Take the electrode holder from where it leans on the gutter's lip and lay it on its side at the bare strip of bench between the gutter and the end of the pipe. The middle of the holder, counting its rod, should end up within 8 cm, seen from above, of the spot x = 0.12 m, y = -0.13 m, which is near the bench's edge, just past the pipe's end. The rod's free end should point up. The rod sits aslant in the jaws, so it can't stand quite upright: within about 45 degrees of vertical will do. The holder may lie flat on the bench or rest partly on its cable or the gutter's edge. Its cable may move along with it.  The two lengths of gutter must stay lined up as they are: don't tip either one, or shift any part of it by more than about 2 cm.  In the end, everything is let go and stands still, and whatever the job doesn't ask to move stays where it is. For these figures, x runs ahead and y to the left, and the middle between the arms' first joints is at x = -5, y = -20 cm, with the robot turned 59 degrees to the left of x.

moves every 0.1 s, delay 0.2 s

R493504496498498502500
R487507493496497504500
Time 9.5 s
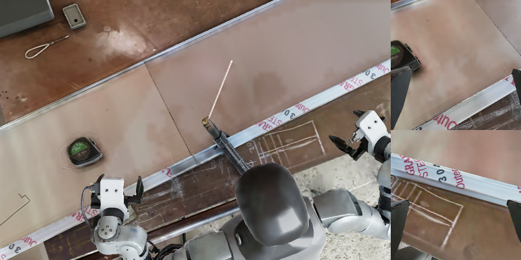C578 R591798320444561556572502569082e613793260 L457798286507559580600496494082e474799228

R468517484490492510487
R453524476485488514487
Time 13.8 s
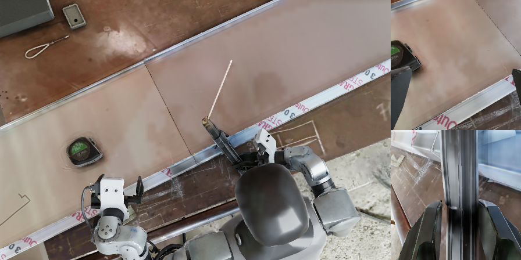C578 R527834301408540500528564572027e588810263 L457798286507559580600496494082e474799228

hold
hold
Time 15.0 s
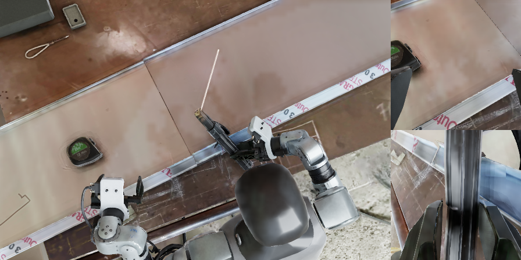C578 R524828307411543488520561576026e587809278 L457798286507559580600496494082e474799228

R497465497500488506490
R497477499501493506490
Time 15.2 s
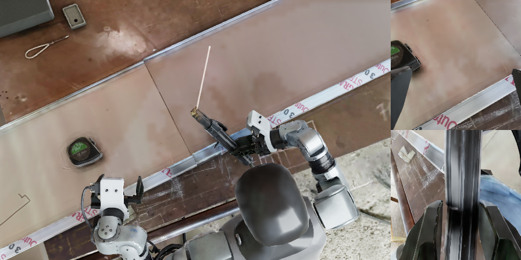C578 R524823308412543480512562578026e587807284 L457798286507559580600496494082e474799228

R497486498501497506490
R497487499502497506490
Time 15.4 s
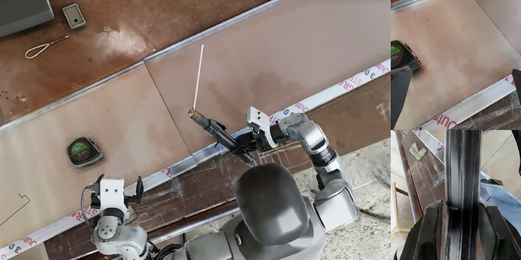C578 R524820308413543477510562578026e587806286 L457798286507559580600496494082e474799228

R496487499502497506490
R496487500502497506490
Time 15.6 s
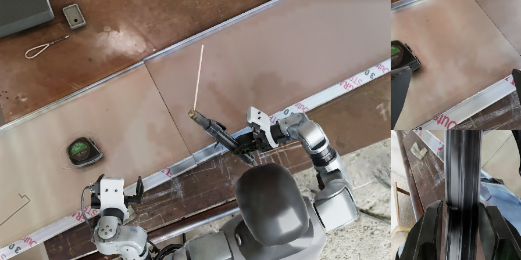C578 R524820308413543477510562578026e587806286 L457798286507559580600496494082e474799228

R496487500502497506490
R496487500502497506490
R496487500502497506490
R496487500502497506490
R497489500502498505490
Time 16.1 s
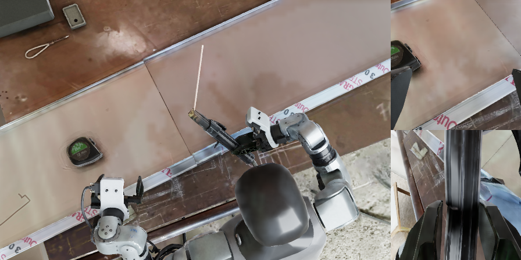C578 R524820307413542476508562578026e587806287 L457798286507559580600496494082e474799228

R499493501502499503490
R500496501
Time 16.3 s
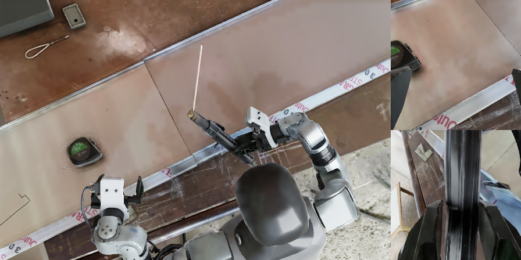C578 R523818307412540475506562578026e587806287 L457798286507559580600496494082e474799228

R499497501
R499497501
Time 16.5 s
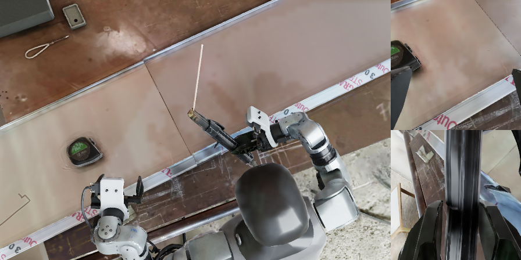C578 R523818307412539475505562579026e587806287 L457798286507559580600496494082e474799228

R499497501
R499498500
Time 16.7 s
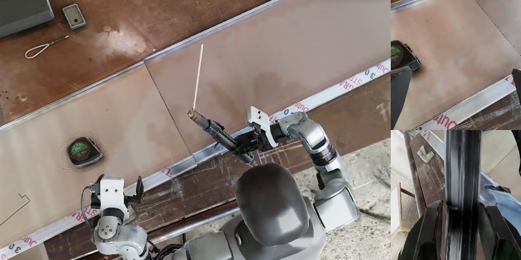C578 R523817307411539475505561579026e587806287 L457798286507559580600496494082e474799228

R500498500
R500498500
R500498500
R500498500
R500498500
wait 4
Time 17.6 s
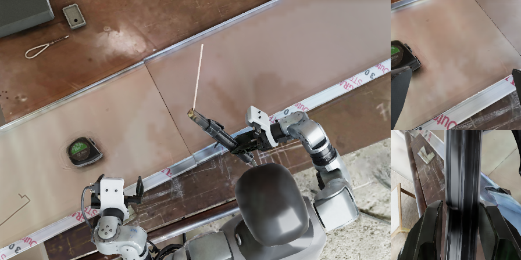C578 R523817308411539475504561579026e587806287 L457798286507559580600496494082e474799228

hold
R505500500502499498490
R509500499504498497490
R522500497509494493490
R532501494513490490490
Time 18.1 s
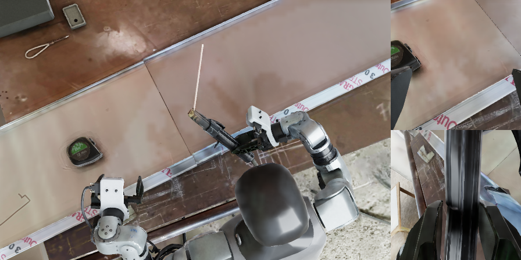C578 R525817308412541475505559581026e588805287 L457798286507559580600496494082e474799228

R542502493517487486490
R544502492518486486490
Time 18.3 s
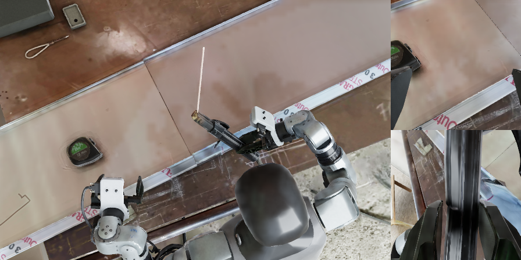C578 R530817308416548475504552586026e593802288 L457798286507559580600496494082e474799228

R547503494520486485490
R548504497521487486490
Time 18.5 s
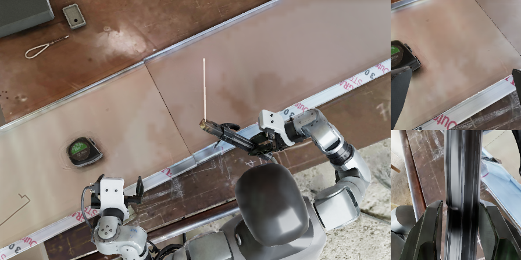C578 R538817306423558473499542591026e600797288 L457798286507559580600496494082e474799228

R548507502522487485490
R548509505523487485490e532462478
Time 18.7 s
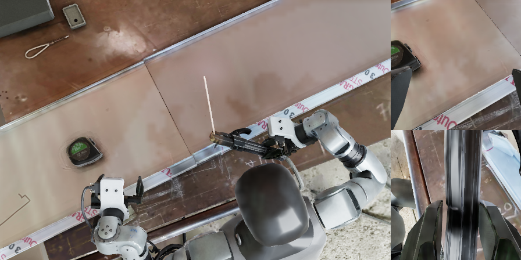C578 R545817305429565472495534594026e606793287 L457798286507559580600496494082e474799228

R546516509524488485490e526464477
R543521510523488486490
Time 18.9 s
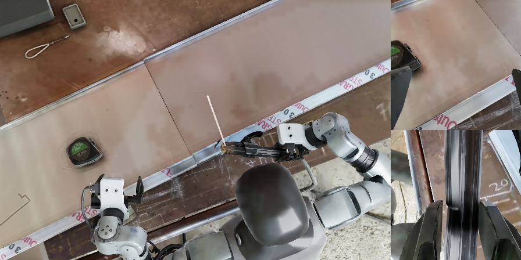C578 R553818304438574475488523597026e612788283 L457798286507559580600496494082e474799228

R532529513523487487490
R529537518524489484490
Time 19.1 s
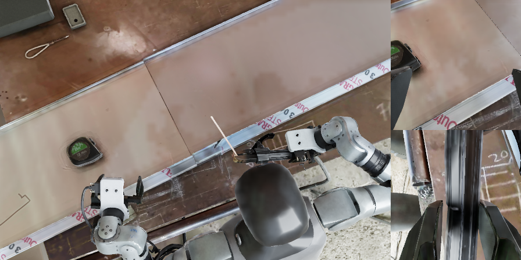C578 R561821304447582479481513597026e616781279 L457798286507559580600496494082e474799228

R519537515520492486490
R515535510514495488490
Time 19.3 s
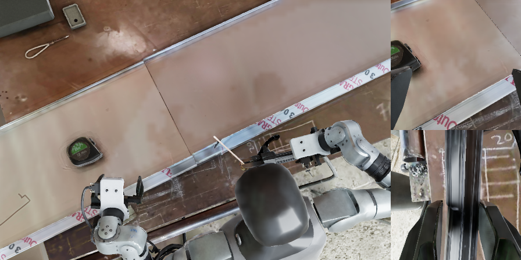C578 R566825305453587486473501596026e618779276 L457798286507559580600496494082e474799228

R511526507508499492490
R509520506504501495490
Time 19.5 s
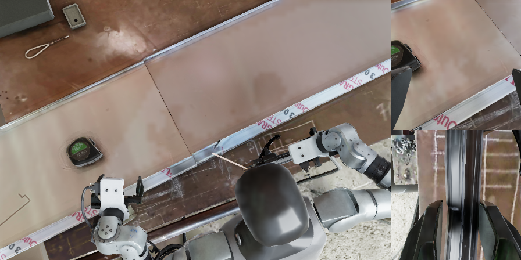C578 R568832307461592494465491593026e618780276 L457798286507559580600496494082e474799228

R508517504502503497490
R508517505501503497490
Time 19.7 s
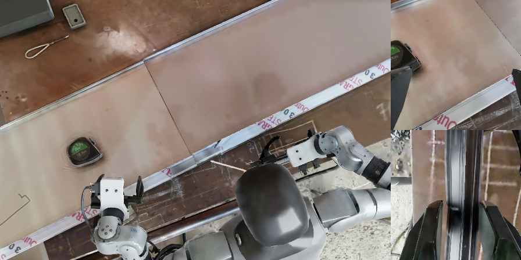C578 R568835307462593496463490592026e618780276 L457798286507559580600496494082e474799228

R509516504501503497490
R509515504501503497490
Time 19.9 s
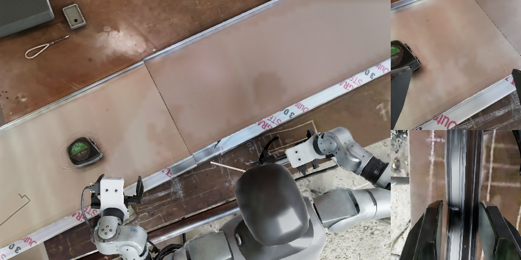C578 R568837308462592496463489592026e617781276 L457798286507559580600496494082e474799228

R509514503501503497490
R508514503501503497490
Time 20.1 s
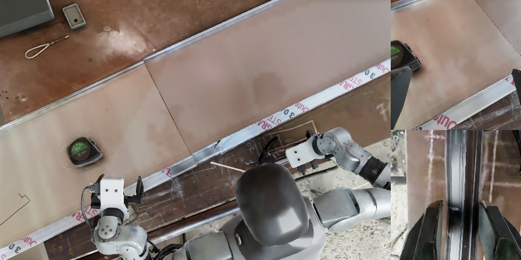C578 R568839308462592496463489592026e617782276 L457798286507559580600496494082e474799228

R508510503502503497490
R508508503501504497490
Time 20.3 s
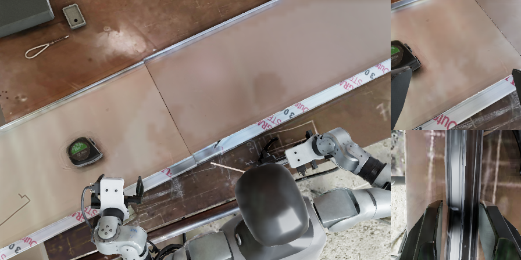C578 R568841308462592496463489592026e616783276 L457798286507559580600496494082e474799228

R508506503501504496490
R509506502501504496490
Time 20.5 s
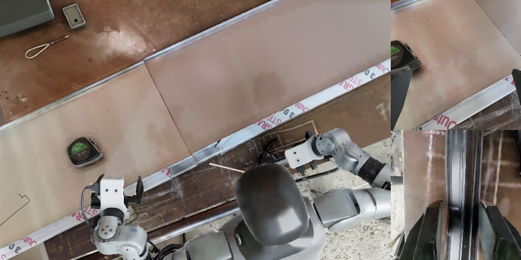C578 R568841308462592496463489592026e616784276 L457798286507559580600496494082e474799228

R509505502501504497490
R509505503501503497490
